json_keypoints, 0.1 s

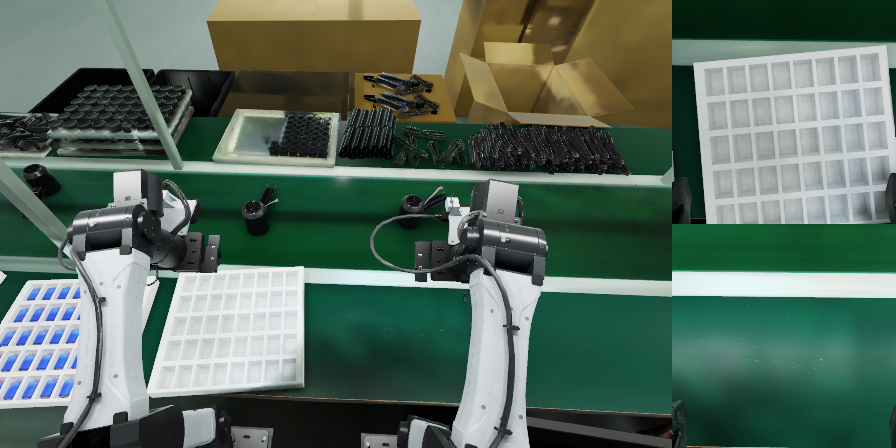R 268 -238 321, 48 1 -88, 1 -100 -1, 98. L 271 250 311, 45 2 -89, 4 -100 0, 98. Camera -89 -48 853, 65 3 -76, 5 -100 0
{"right": {"points": [211.1, -239.2, 426.8, 268.0, -178.7, 321.9, 268.9, -296.9, 320.9]}, "left": {"points": [217.4, 247.5, 418.4, 273.2, 191.1, 310.8, 268.5, 309.2, 311.3]}}

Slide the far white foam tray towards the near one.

{"right": {"points": [212.4, -229.1, 421.1, 268.0, -171.9, 315.3, 268.5, -284.4, 314.6]}, "left": {"points": [218.3, 253.7, 413.1, 272.4, 201.9, 304.3, 268.1, 312.3, 305.7]}}
